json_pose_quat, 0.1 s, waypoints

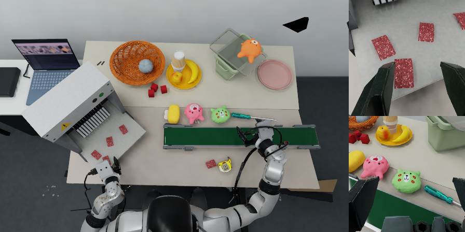R 351 -292 226, 84 34 -43, 38 -93 -1, 82. L 223 269 125, 79 35 -51, 41 -91 1, 48. Camera 79 -5 1034, 36 0 -93, 0 -100 0
{"right": {"position": [0.351, -0.292, 0.226], "rotation": [0.105, -0.830, -0.161, -0.524], "gripper": 0.082}, "left": {"position": [0.223, 0.269, 0.125], "rotation": [0.101, -0.849, -0.184, -0.485], "gripper": 0.048}}

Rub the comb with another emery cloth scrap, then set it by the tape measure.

{"right": {"position": [0.351, -0.293, 0.226], "rotation": [0.108, -0.829, -0.163, -0.523]}, "left": {"position": [0.216, 0.282, 0.125], "rotation": [0.118, -0.845, -0.201, -0.482]}}
